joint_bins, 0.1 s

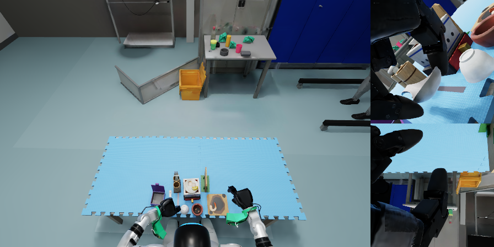R joints 16 -55 -8 -19 -32 -8 -10, 276 -216 188, 46 25 -85, 74 42 52, 39, tips -3 59 135, -5 105 133, -43 38 56. L joints -11 56 -32 -9 79 -28 17, 245 123 73, 50 4 -87, -6 100 1, 41, tips 9 -62 134, 7 -109 136, -38 -38 67. Camera -45 6 1182, 64 2 -77, -1 -100 -3

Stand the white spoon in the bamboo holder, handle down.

128 128 128 128 128 128 128 109 128 128 128 128 128 128 128 128 128 130 130 134 128 109 127 125 0 128 128 128 128 128 128 128 128 128
